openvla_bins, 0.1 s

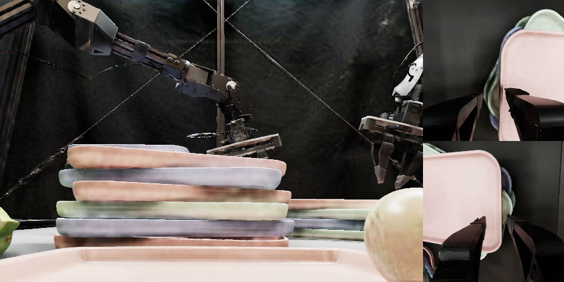R 335 75 524, -30 95 4, 94 30 -19, 25. L 86 106 556, 25 96 -12, 97 -26 -2, 24. Camera 36, 1 -97 26

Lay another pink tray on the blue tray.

128 128 128 128 128 128 122 128 128 128 128 128 128 119
